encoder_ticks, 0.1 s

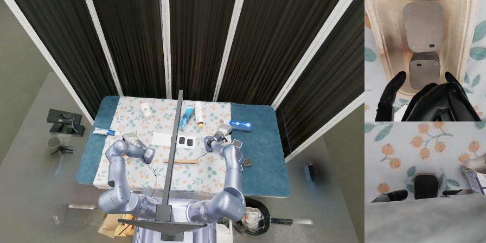R joints 73 -98 18 -51 28 59 -69, 541 -274 55, 10 18 -98, 88 -48 0, 56, tips -15 86 129, -25 132 142, -30 80 93, -38 85 71, -52 85 59. L joints -68 -96 -13 -74 -29 83 67, 423 335 46, 8 -11 -99, 79 61 -1, 60, tips 25 84 127, 41 134 138, 34 78 80, 43 82 63, 56 84 49. Camera -140 -34 1329, 52 3 -86, 7 -100 1
2875,931,2248,1463,2365,2714,1268,56,-15,86,129,-25,132,142,-30,80,93,-38,85,71,-52,85,59,1271,953,1898,1207,1715,2996,2806,60,25,84,127,41,134,138,34,78,80,43,82,63,56,84,49

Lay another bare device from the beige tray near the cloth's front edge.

2878,948,2252,1442,2370,2724,1265,62,-15,86,129,-25,131,142,-30,80,93,-38,85,71,-52,85,59,1274,939,1903,1224,1720,2987,2804,65,25,84,126,41,134,138,34,78,80,43,82,63,56,84,49
